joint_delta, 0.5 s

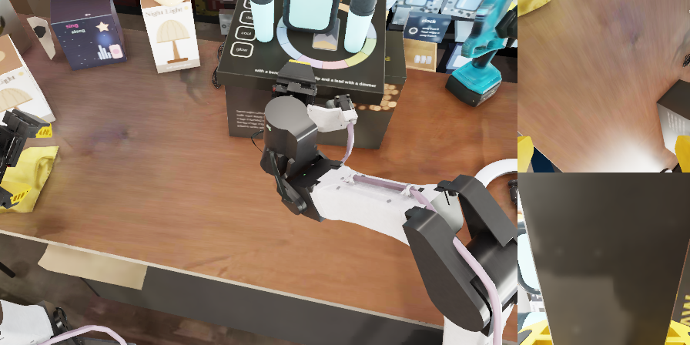R joints 46 110 70 42 52 90, 449 -29 260, 100 -10 1, 1 2 -100, 25. L joints 36 78 64 -58 31 -34, 282 408 173, 52 -26 -82, 74 -34 58, 94. Camera -105 -22 814, 53 6 -84, 11 -99 0

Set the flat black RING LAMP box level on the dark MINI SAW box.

R494553505536503506475 L500500500500500500501
